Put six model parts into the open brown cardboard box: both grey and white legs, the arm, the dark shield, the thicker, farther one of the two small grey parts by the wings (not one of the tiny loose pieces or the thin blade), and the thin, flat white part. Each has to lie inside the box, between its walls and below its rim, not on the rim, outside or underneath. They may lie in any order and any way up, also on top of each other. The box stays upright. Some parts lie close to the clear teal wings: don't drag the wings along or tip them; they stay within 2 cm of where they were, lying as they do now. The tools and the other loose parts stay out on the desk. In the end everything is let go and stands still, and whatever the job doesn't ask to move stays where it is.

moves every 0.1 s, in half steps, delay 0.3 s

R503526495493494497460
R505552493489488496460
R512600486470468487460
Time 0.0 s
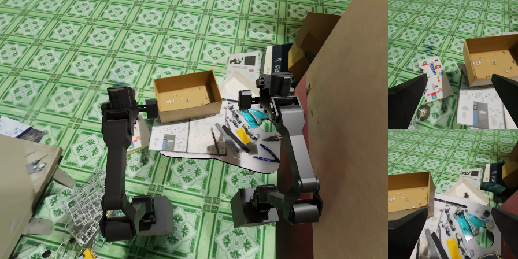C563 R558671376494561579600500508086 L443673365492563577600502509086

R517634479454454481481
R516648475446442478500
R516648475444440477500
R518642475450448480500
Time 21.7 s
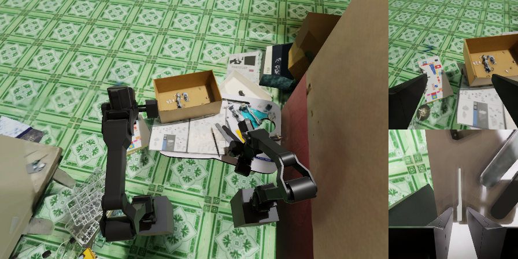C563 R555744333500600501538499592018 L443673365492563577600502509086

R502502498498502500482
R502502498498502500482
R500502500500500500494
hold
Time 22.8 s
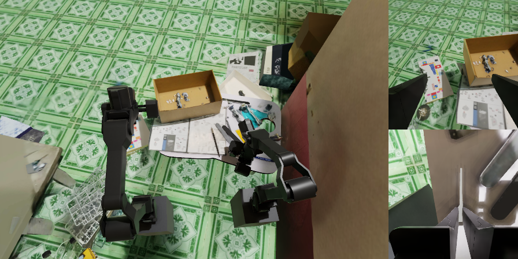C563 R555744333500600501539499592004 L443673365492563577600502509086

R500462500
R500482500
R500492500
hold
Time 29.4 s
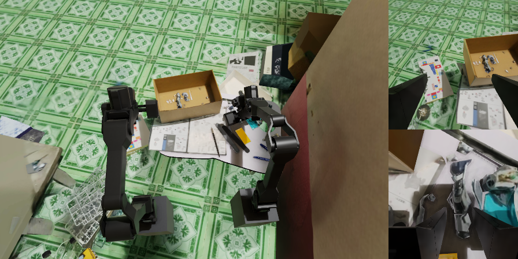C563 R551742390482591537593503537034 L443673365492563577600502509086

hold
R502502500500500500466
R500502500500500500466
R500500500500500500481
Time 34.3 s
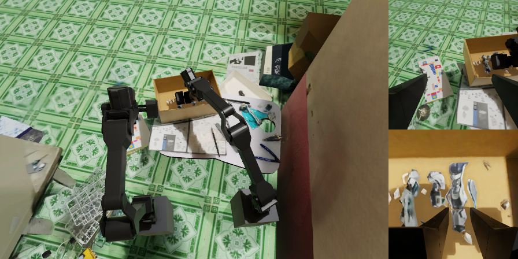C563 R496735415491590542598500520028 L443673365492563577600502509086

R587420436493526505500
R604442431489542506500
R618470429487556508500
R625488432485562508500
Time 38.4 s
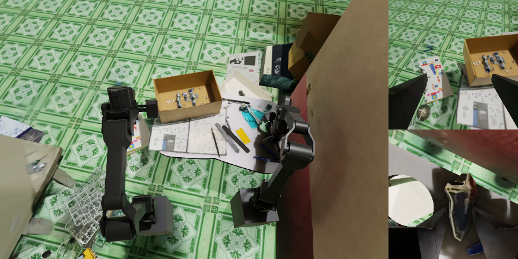C563 R592744361509600502524500403032 L443673365492563577600502509086

R500502500500500500495
R500490500500500500508
R500478500
R500456502
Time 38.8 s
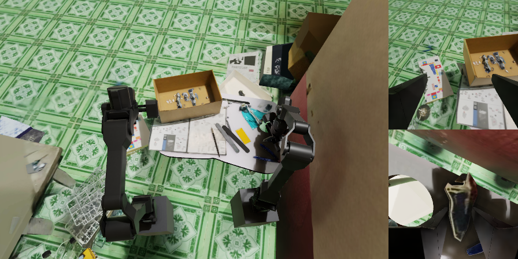C563 R592744361509600502524500403030 L443673365492563577600502509086

R500442500
R500450500
R500460500
R500480498
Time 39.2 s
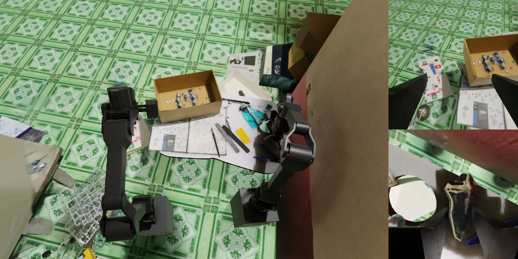C563 R592739361509600502524500403030 L443673365492563577600502509086

R500494498
hold
hold
hold
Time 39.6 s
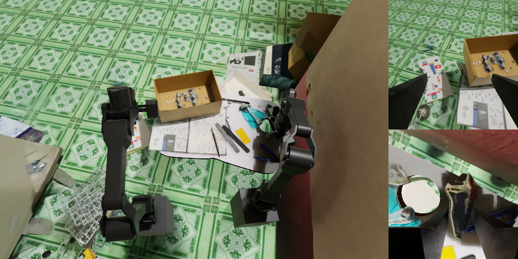C563 R592732361509600502524500403030 L443673365492563577600502509086

R481482507500498500505
R462466514502496500500
R426444530508480497500
R399432540509466494500
R382428549515452492500
R381434551517444489500
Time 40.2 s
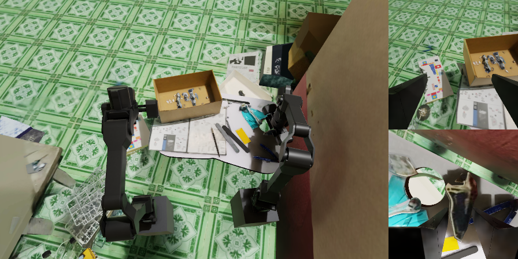C563 R586728363509600503527501404030 L443673365492563577600502509086

R379438552517436489500
R377442552518432487500
R377446556520430487500
R376450558520430487500
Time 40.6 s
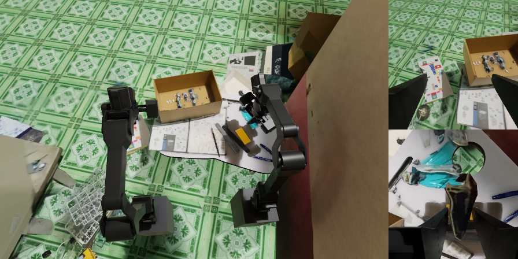C563 R562714373511598517558508419030 L443673365492563577600502509086

R374458559520430487500
R372462561520430487500
R370474563518434489500
R371482565518438489500
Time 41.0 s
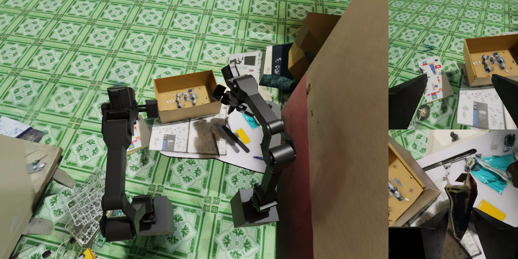C563 R537704384506594534590509458030 L443673365492563577600502509086

R373504569519448491500
R376522570517454493500
R398560571512474496500
R416588568506488499500
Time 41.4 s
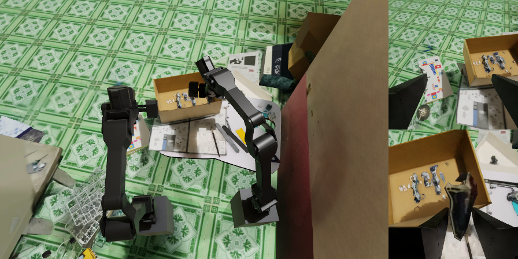C563 R511700397495588547600505503030 L443673365492563577600502509086

R450614557
R475624547498500498500
R491608534
R492582524496500499500
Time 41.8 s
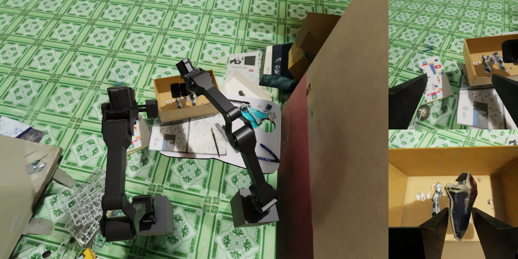C563 R492714410488585551598502520030 L443673365492563577600502509086

R497552517
R498536512
R501518508502500500514
R503506504500500498514
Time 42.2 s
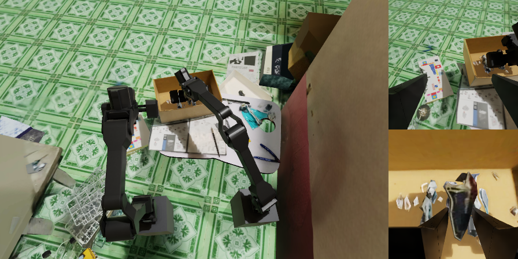C563 R489734416489586549598501520030 L443673365492563577600502509086

R500502500500500498509
hold
R502504500
hold
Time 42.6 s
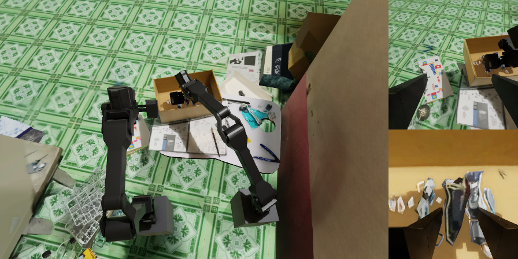C563 R489738417489587549598501520045 L443673365492563577600502509086

hold
hold
R501478496
R502454489
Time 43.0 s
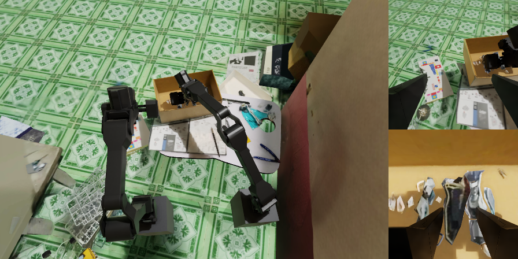C563 R489738417490587549598501520043 L443673365492563577600502509086

R513418478
R524392470
R554390467500502500500
R578400465498504502500
R609434471492516503500
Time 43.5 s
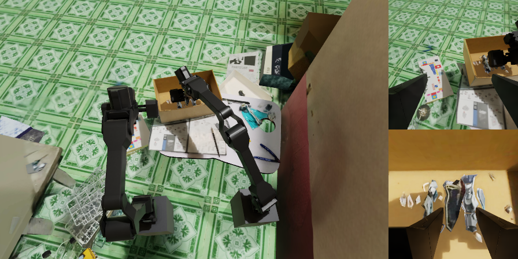C563 R491726414490587549598500520043 L443673365492563577600502509086

R624456476486526504500
R633480483483536507500
R636496486481540509500
R636510490479544509493
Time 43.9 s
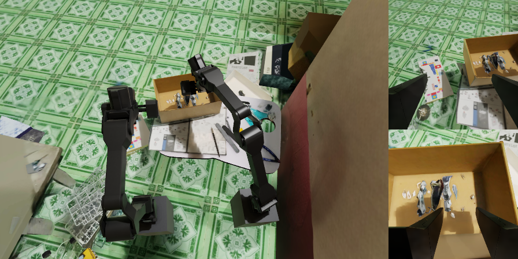C563 R508708409492588547599502513043 L443673365492563577600502509086

R635518493479546509493
R635528495477550510500
R633532495477550510500
R631542495477548510500
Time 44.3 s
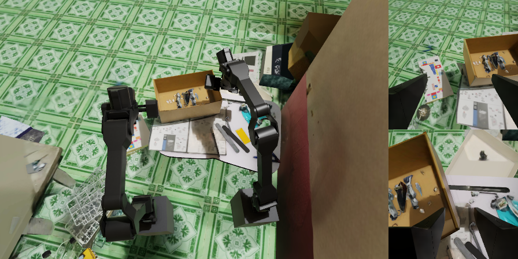C563 R535707407499593537598508483036 L443673365492563577600502509086

R629544498479546509500
R626550500483542509500
R624554501485540508500
R614560502489530506500
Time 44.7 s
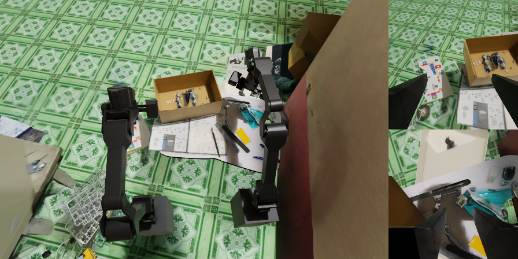C563 R562714406503598522586508450036 L443673365492563577600502509086

R606562503490524504500
R571554503492512503500
R541544502494502503500
R512522502
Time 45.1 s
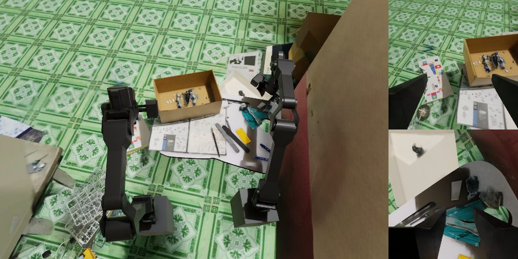C563 R587725406503599512570506429036 L443673365492563577600502509086

R504510499
hold
hold
hold
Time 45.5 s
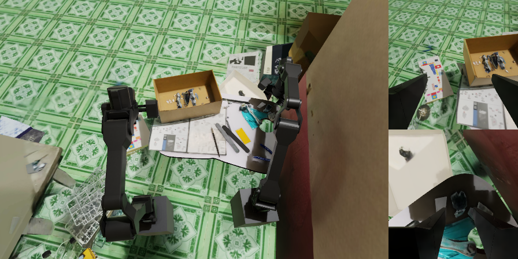C563 R595732406502600508568505427036 L443673365492563577600502509086

hold
R500520500498490498500
R498540502494480499500
R502552500492478499500
R500552500492480501500
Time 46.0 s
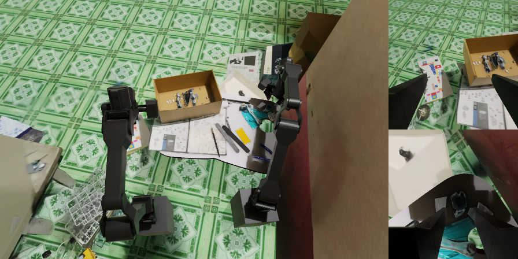C563 R595733406502600508569505427036 L443673365492563577600502509086

R500540500494488501500
R500528500494496501500
R500514502
R500506500
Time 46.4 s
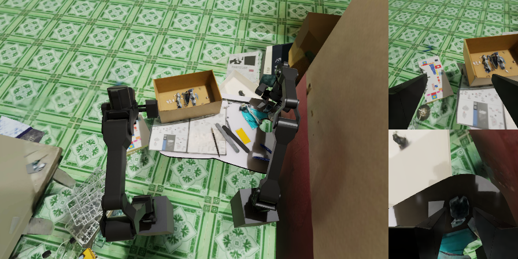C563 R594742406501600504578502437036 L443673365492563577600502509086

hold
hold
hold
hold
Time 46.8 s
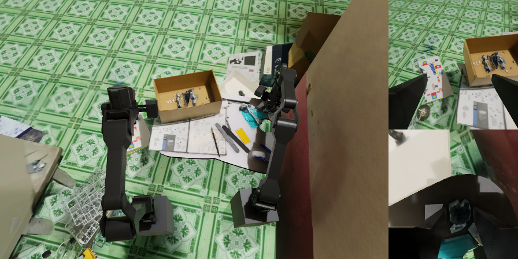C563 R594744406500600502579501438036 L443673365492563577600502509086

R502502500500500500464
R500502500500500500464
R498500500500500500477
R500500500500500500479
R500500500500500500479
R500500500500500500479
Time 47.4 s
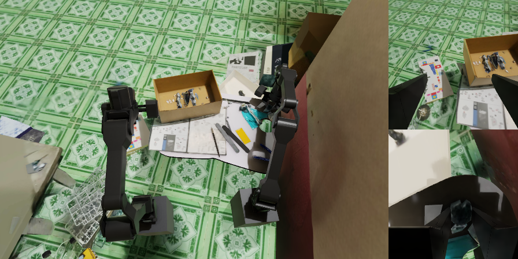C563 R595744406500600502579501438022 L443673365492563577600502509086

R498490500
R500476500504500499490
R500456500508500499490
R500442500510500498490
R502446502508500499490
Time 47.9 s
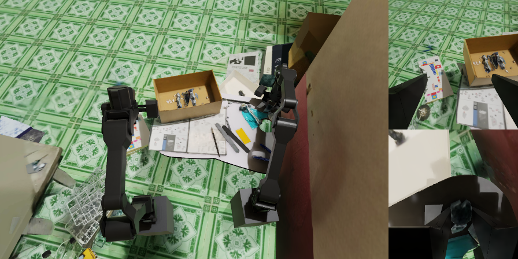C563 R595744406500600502579501438022 L443673365492563577600502509086

R500456502508500499490
R500478500
R500492500
hold
